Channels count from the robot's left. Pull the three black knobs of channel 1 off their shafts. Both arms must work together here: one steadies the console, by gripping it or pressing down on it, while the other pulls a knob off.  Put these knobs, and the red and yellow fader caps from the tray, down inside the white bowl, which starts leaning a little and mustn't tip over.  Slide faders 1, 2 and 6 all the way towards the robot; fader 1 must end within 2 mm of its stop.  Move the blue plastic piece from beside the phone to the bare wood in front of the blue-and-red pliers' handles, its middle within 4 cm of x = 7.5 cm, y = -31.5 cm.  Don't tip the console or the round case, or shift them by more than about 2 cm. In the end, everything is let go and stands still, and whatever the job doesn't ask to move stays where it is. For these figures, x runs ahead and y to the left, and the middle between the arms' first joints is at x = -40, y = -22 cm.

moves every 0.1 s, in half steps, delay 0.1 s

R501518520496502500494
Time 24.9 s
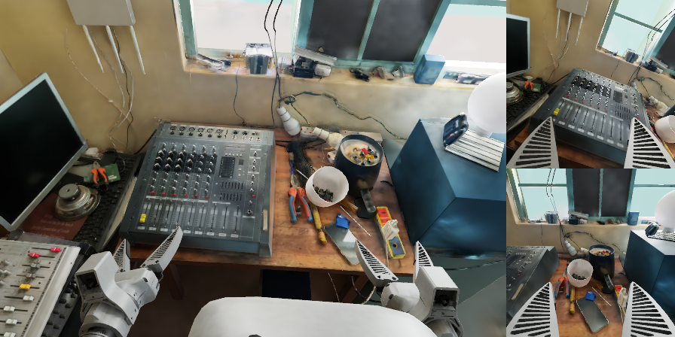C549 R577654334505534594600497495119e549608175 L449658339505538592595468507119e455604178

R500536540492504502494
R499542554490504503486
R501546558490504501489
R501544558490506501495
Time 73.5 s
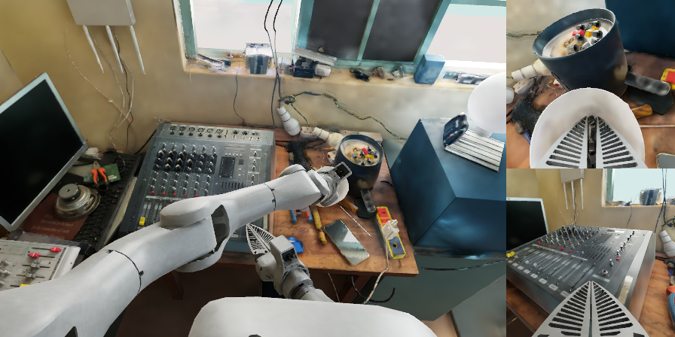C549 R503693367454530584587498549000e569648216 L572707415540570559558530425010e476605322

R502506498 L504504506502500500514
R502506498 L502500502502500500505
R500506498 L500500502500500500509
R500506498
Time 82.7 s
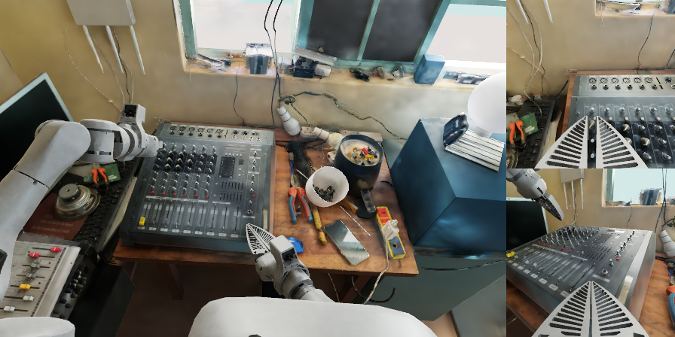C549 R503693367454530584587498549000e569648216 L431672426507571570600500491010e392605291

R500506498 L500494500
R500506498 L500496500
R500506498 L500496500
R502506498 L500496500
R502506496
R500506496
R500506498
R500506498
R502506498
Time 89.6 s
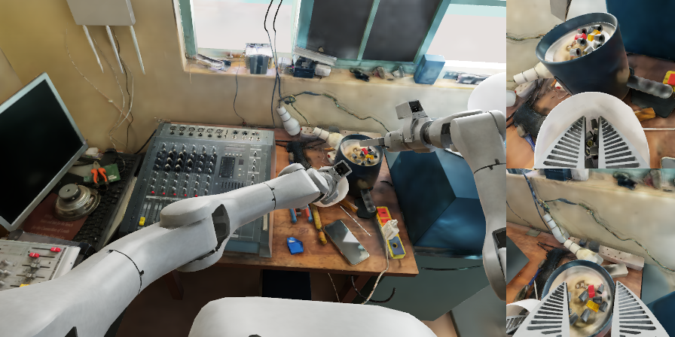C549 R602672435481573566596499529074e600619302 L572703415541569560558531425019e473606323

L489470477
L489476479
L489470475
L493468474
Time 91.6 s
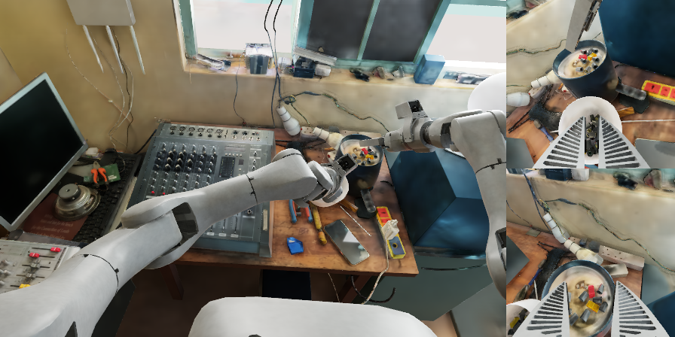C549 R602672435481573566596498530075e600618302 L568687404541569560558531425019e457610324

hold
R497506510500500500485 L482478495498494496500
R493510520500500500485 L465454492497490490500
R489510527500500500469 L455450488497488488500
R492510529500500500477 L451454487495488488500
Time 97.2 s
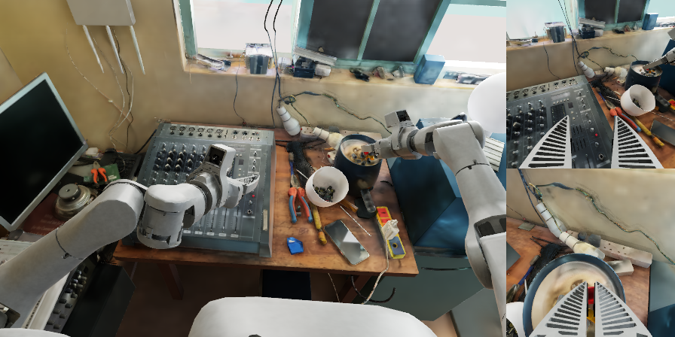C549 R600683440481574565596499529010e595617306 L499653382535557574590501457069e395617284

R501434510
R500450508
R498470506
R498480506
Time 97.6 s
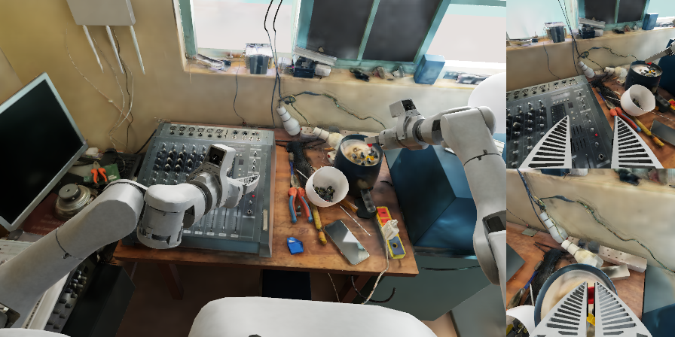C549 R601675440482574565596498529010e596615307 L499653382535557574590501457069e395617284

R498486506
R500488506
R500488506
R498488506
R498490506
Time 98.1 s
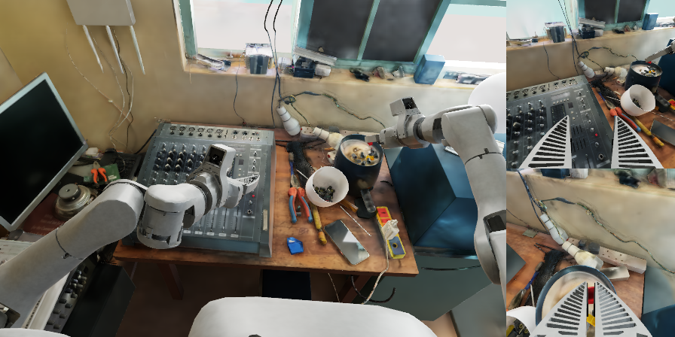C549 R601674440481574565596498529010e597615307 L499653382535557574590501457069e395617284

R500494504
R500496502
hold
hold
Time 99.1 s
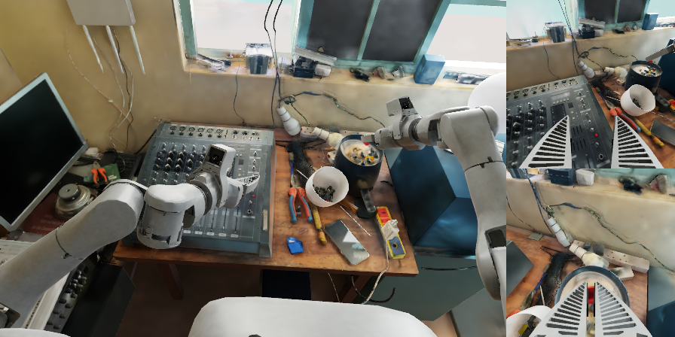C549 R593671433483573566597499526010e597622301 L499653382535557574590501457069e395617284

R451526441494504498491
R449530439494504498491
R449534439494504498491
R449536441494504498491
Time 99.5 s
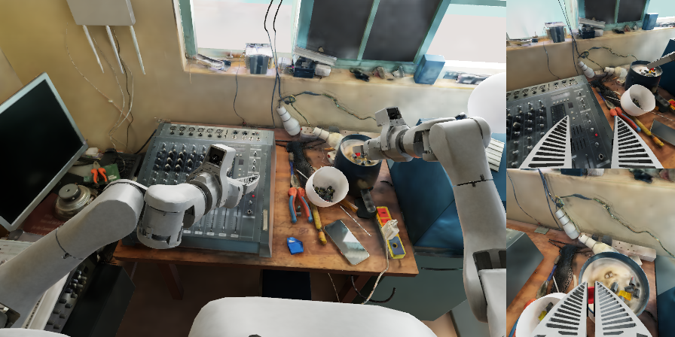C549 R583673423486575565597499523010e594629296 L499653382535557574590501457069e395617284

R459538442494504498491
R469538444494504496491
R465550450494502496491
R466558458496502496491
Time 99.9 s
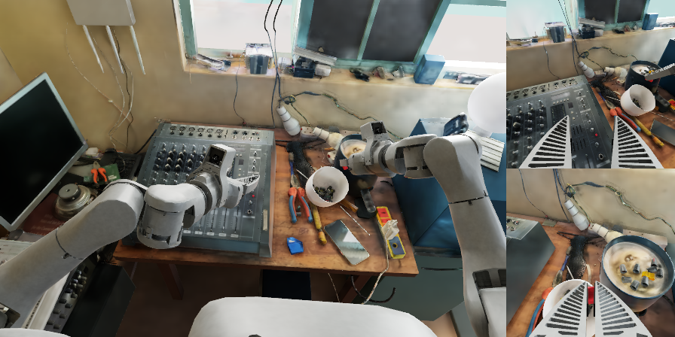C549 R576678415487576564598499520010e594633290 L499653382535557574590501457069e395617284

R464552464
R473558485e513508477
R482566507e523498487
R504550508
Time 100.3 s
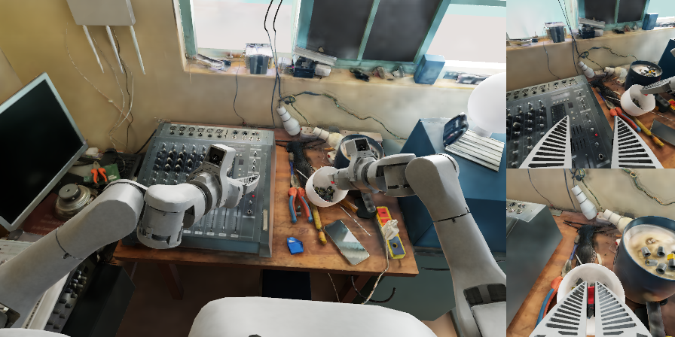C549 R568689410487577562598499521010e592638285 L499653382535557574590501457069e395617284

R505540520
R500554528
R500552530e499490516
R498542528e497490518
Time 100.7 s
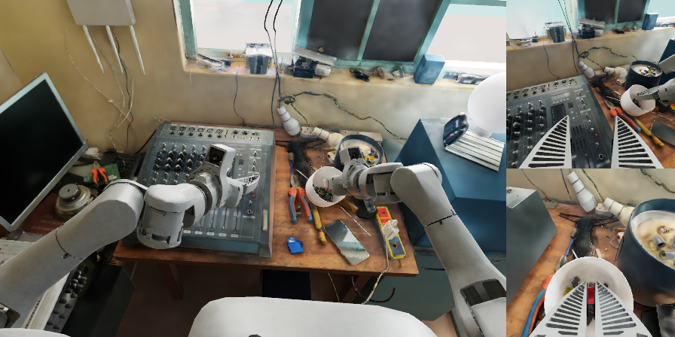C549 R567700414488577562598499520010e593637285 L499653382535557574590501457069e395617284

R501530524
R501526520
R499518512
R498510506
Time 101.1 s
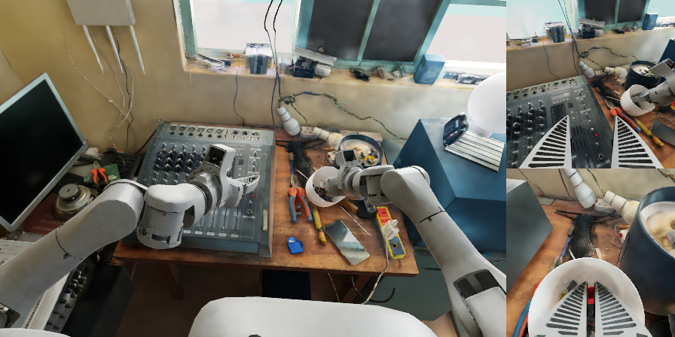C549 R567706418488577562598499520010e592636287 L499653382535557574590501457069e395617284

R500506502498500498514
R500506500498500498512
R500506496500500498510
R500510494
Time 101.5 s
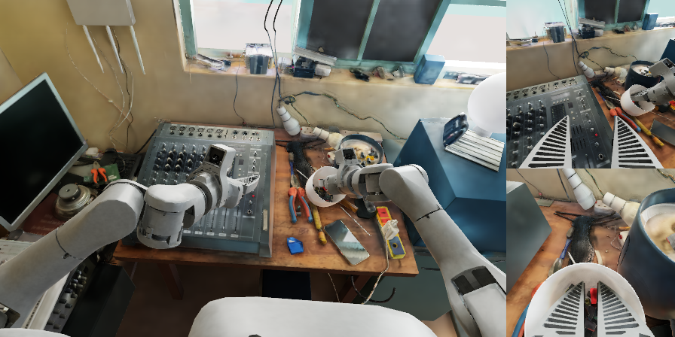C549 R567706419488577563598499519019e591636289 L499653382535557574590501457069e395617284

R500508494
R502506496
R502504496
R500500494
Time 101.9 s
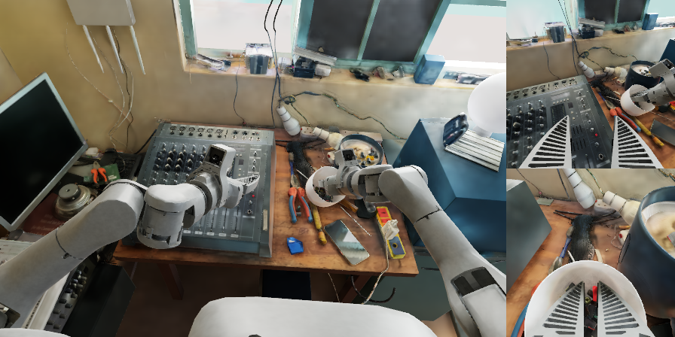C549 R567706419489577563598499519019e592636288 L499653382535557574590501457069e395617284

R501484486
R505470478
R508448465
R510436455
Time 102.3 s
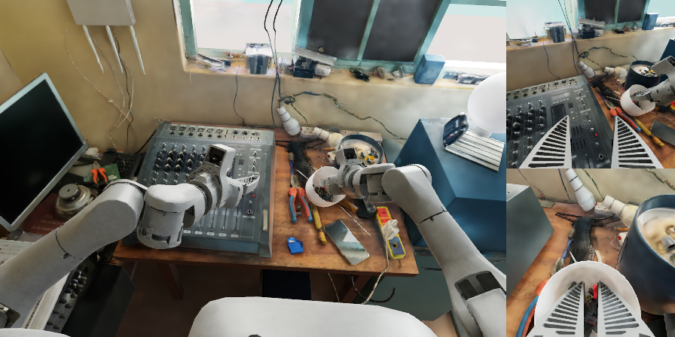C549 R567699415489577563598498519019e594636286 L499653382535557574590501457069e395617284

R514430455e531490486
R516428455496502500500e532486494
R539424484496510498529
R549428509496514498529
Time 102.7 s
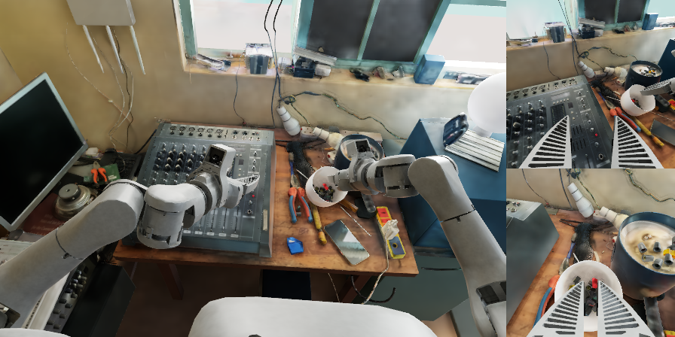C549 R572685408492578562599498516033e597634287 L499653382535557574590501457069e395617284

R552432531494518500540
R558438543494522502531e496452564
R557456547494524502517e507448556
R571472550494526500500
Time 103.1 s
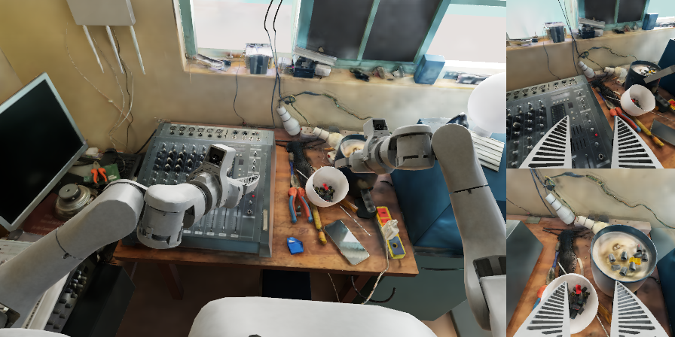C549 R581676413499581558600499503073e594629296 L499653382535557574590501457069e395617284

R554480541496522502500
R540486536496520502500
R534494530496518502500e506462530
R530492528496516502500e515462523
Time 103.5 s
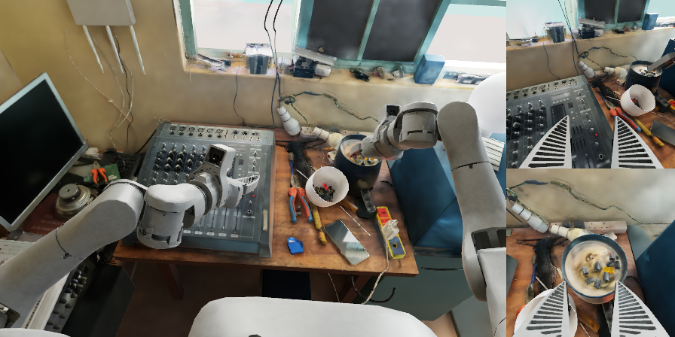C549 R592675421508584553599499487075e593621304 L499653382535557574590501457069e395617284

R542484526498516500500
R531484522500512500500
R513492513500506502500
R511496511500504500500e516480505
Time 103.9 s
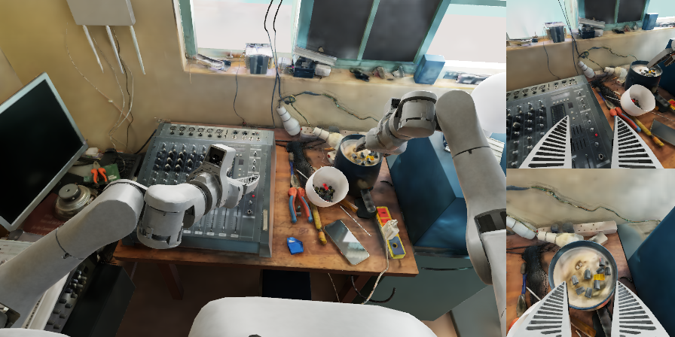C549 R599673424512585551598499479075e595615308 L499653382535557574590501457069e395617284

R511496511500506500500e520478505
R521486515502508502500
R517488513500506502500
R511496509498504502500
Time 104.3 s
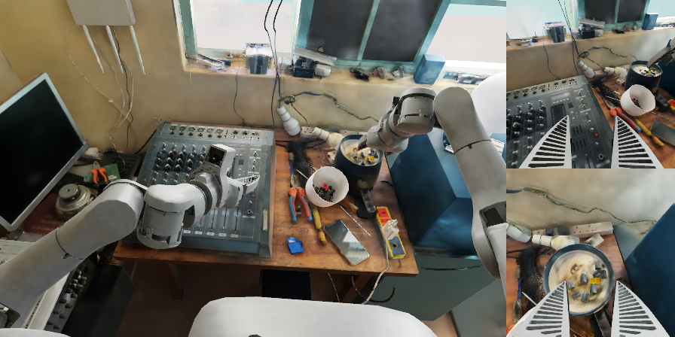C549 R601673426514585550597498476075e596613309 L499653382535557574590501457069e395617284

R507494510500504502500
R506496508500504500500e510484503
R504496506e512486501
R508486508
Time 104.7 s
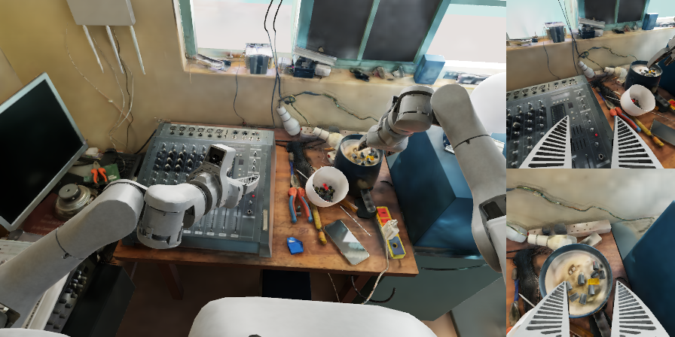C549 R602674426515586549596497474075e596611310 L499653382535557574590501457069e395617284

R500492504
R498498502
R498498502
R498498502
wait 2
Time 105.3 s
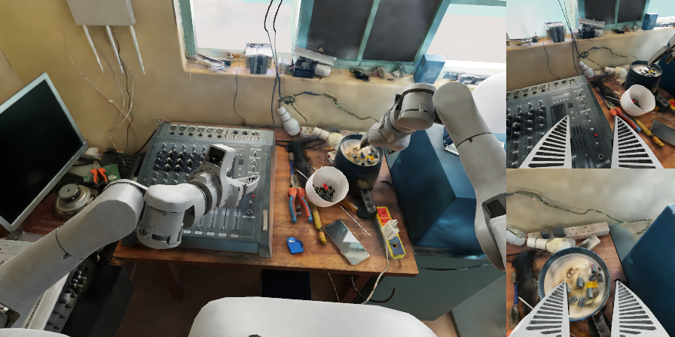C549 R602673427516586549596498473075e597610310 L499653382535557574590501457069e395617284

hold
hold
R500504502498498500491
R502508504498494500491
R504510506496492500481
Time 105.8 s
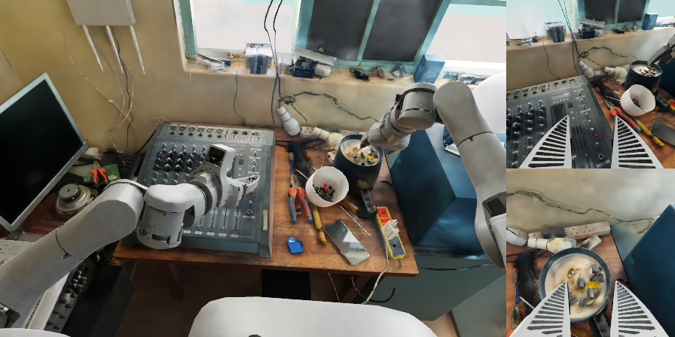C549 R602673428514586549596499474068e597609311 L499653382535557574590501457069e395617284

R506514504496492500486
R506512506496490498480e503474512
R504514504494490498487e503472514
R515506509498494498486
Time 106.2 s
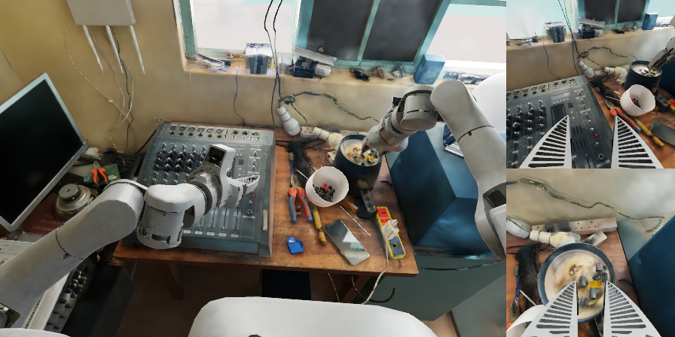C549 R602678428510588547598499481036e596605313 L499653382535557574590501457069e395617284

R511508509498496500493
R506522504
R502524502
R500526502
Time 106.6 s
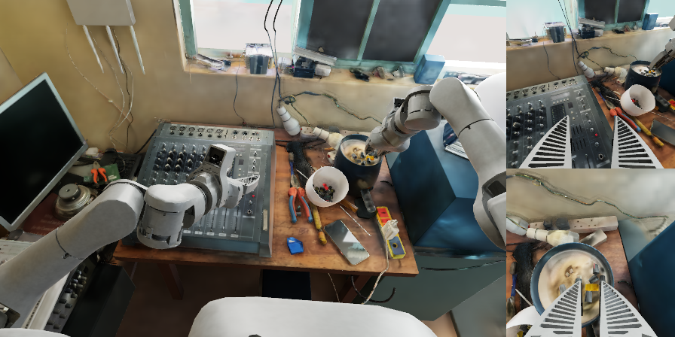C549 R603680430508588546598500483028e595603315 L499653382535557574590501457069e395617284

R500524502
R500518498
R502514498
R502516498
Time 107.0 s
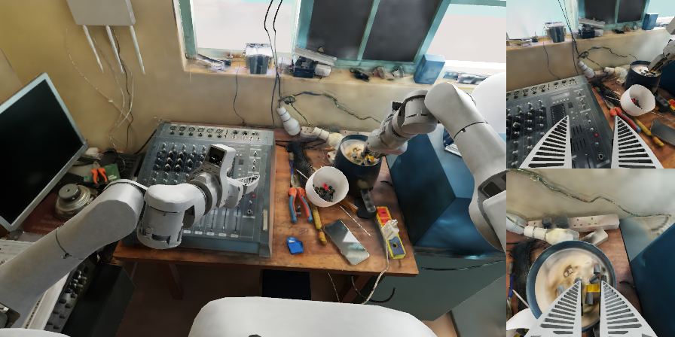C549 R603684430508588546598500483028e594604315 L499653382535557574590501457069e395617284

R502512502
R502508504
R504506504
R504506504
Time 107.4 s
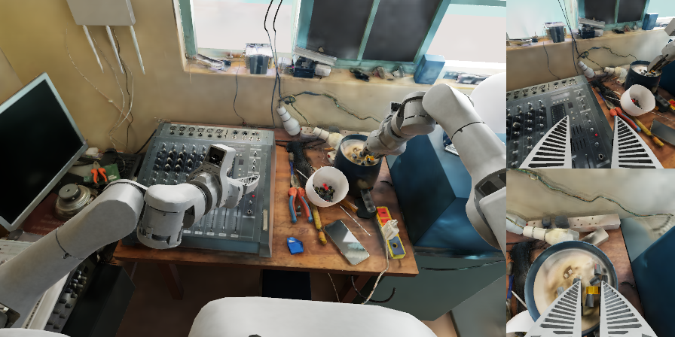C549 R603685431508588546598500483028e593603315 L499653382535557574590501457069e395617284

R504508500
R502510496
R504510494
R504512492e512504491
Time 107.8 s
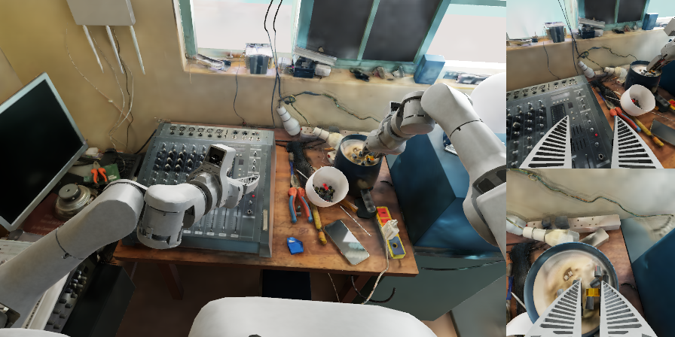C549 R603685432508588547599500483028e593603316 L499653382535557574590501457069e395617284

R506510492e512502493
R500500500500500500500
R500500500
R504500500
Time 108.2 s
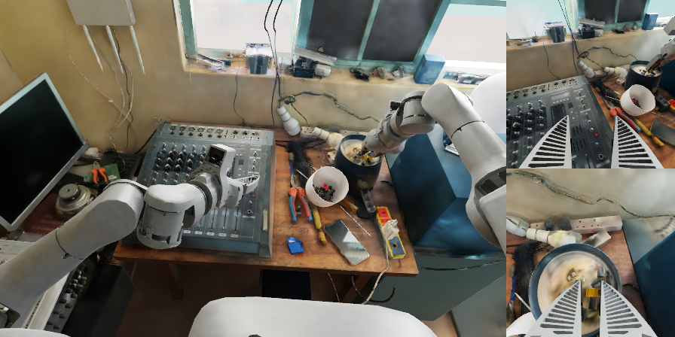C549 R602684432507588547599501483028e593603315 L499653382535557574590501457069e395617284

hold
hold
R500504498
R502504496
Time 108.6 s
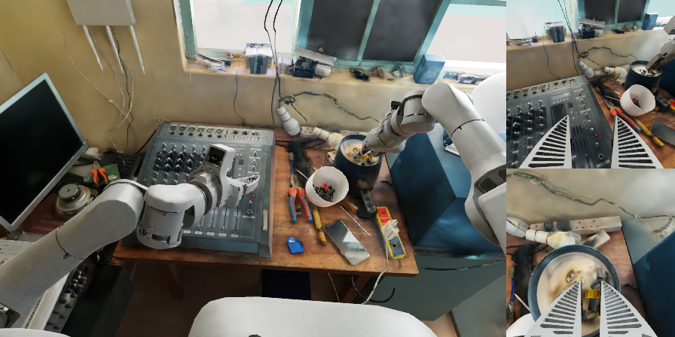C549 R602684433507588547598501482028e593602316 L499653382535557574590501457069e395617284

hold
hold
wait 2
R500502498
R502504496500500498500
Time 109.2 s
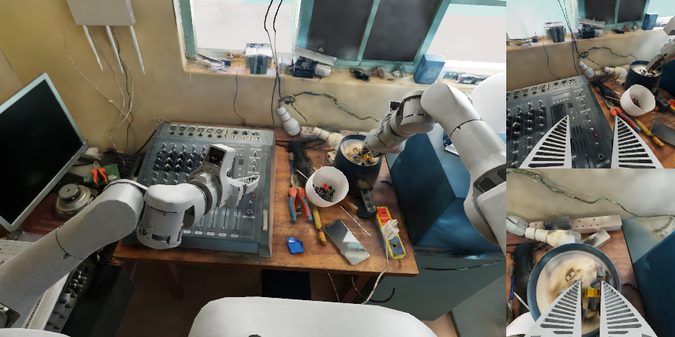C549 R602684432507588547599501483028e593603316 L499653382535557574590501457069e395617284

R502508494
R500508494498500498500
R498508498
R498508500
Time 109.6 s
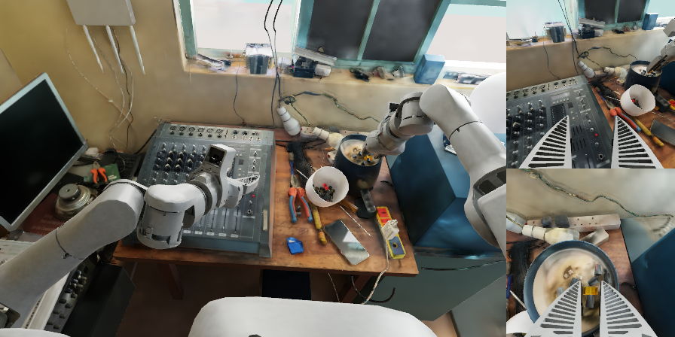C549 R603686431509588546599499483028e593603316 L499653382535557574590501457069e395617284

R498506500
R498506500
R498506500
R498506500
R498506500
R498506500
R498506500
R498506500
R498506500
R498506500
R498506500
R498506500
R498506500
R498506500
R498506500
R498506500
R498506500
R498506500
R498508500
R498508500
R498508500
R498508500500500500489
R498508500500500500489
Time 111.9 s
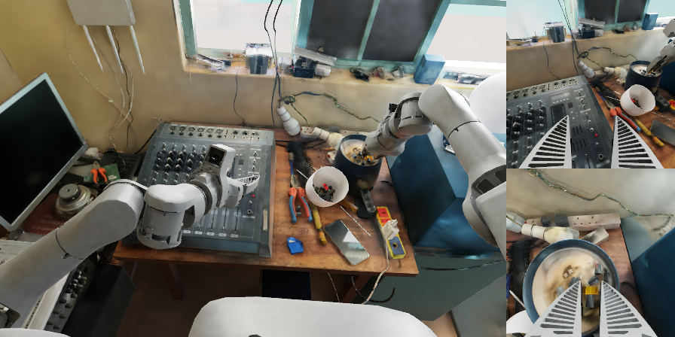C549 R603686431509588546599498483023e593603316 L499653382535557574590501457069e395617284

R496508500500500502494
R498506498
R500500500500500500500
R500500500
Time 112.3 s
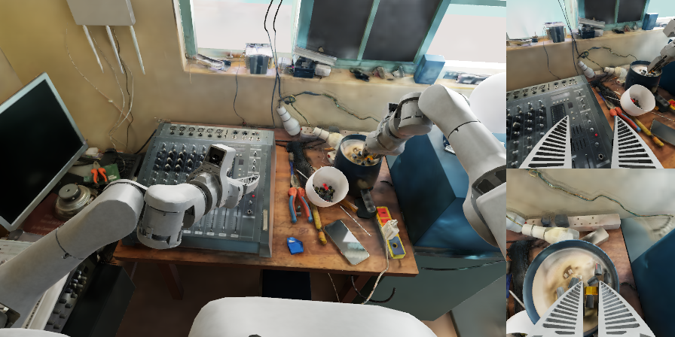C549 R603686431509588546599499484021e593603316 L499653382535557574590501457069e395617284

R500500500500500500506
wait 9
R500502500
hold
hold
R500500500500500500490
hold
hold
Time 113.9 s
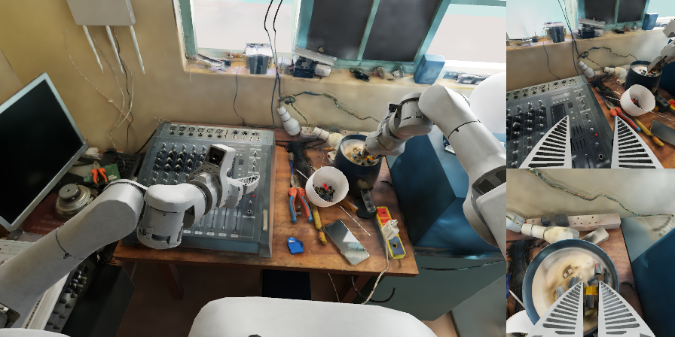C549 R603686431509588546599498484021e593603316 L499653382535557574590501457069e395617284

hold
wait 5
R500490500
R498482500
R496458502
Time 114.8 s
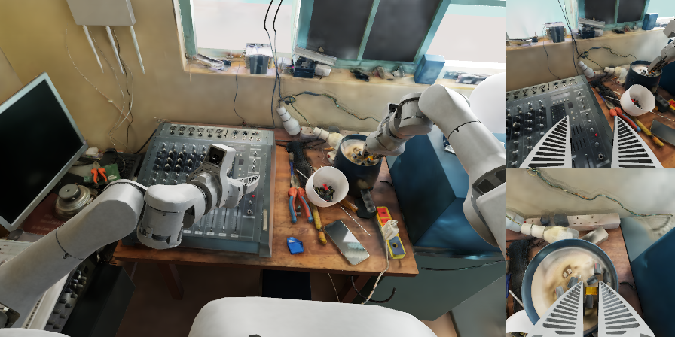C549 R603685431510589545599498484021e593602316 L499653382535557574590501457069e395617284

R496434504
R498438504
R498454504
R498474504
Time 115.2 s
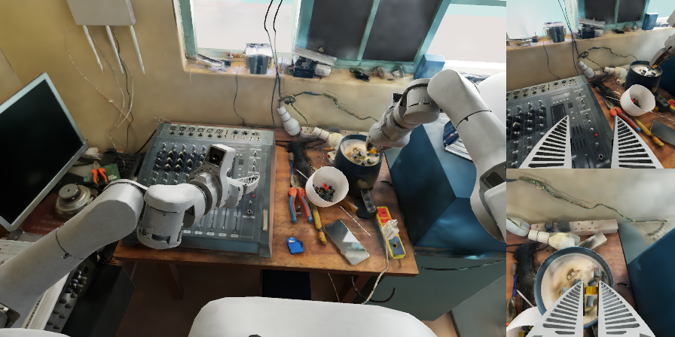C549 R603677431510589545599498484021e594600317 L499653382535557574590501457069e395617284

R496484504
R496492502
R496494502
R496494502
R496494502
R498494500
